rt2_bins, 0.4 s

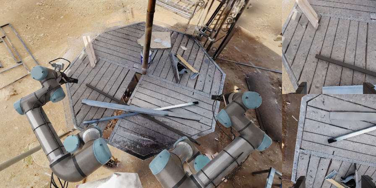R 379 -494 422, 49 2 -87, -1 100 1, 87. L 382 507 407, 46 0 -89, -5 -100 -2, 88. Camera -149 -61 1298, 49 7 -87, 15 -99 0

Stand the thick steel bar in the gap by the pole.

0 128 128 128 128 128 128 1 152 80 42 138 148 39 0
